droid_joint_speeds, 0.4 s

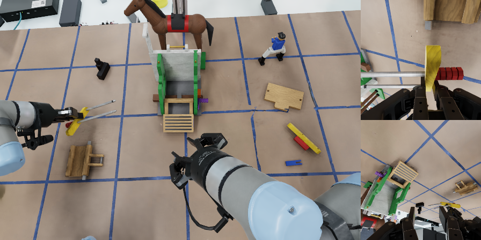R joints 120 -108 136 -160 -85 168, 332 -4 269, 53 41 -75, -67 74 -7, 43. L joints -60 -99 -131 -33 59 203, 520 367 78, 34 -39 -85, -1 91 -42, 14. Camera 175 -20 791, 40 4 -91, -2 -100 -5

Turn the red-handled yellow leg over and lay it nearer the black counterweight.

[0.00, 0.00, 0.00, 0.00, 0.00, 0.00, 0.50, 0.10, -0.30, -0.10, 0.92, 0.10, 0.05, 1.00]
